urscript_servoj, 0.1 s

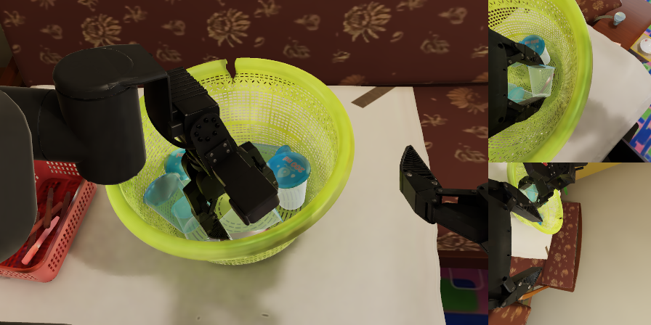R joints 30 -10 -53 -161 -37 58 31, 370 -334 285, 93 25 -28, 26 -96 1, 108. L joints -81 16 -98 -104 -7 37 -69, 393 -82 79, 4 -15 -99, -63 76 -14, 75. Camera 3 -193 698, 61 16 -77, 10 -99 -12
servoj([0.5295, -0.1666, -0.9232, -2.8123, -0.6416, 1.0134, 0.5381]) # right
rq_move(0) # right
servoj([-1.4109, 0.2840, -1.7139, -1.8155, -0.1147, 0.6475, -1.2105]) # left
rq_move(77) # left

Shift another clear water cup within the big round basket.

servoj([-1.4058, 0.3089, -1.6084, -1.9113, -0.0585, 0.9225, -1.2290]) # left
rq_move(171) # left
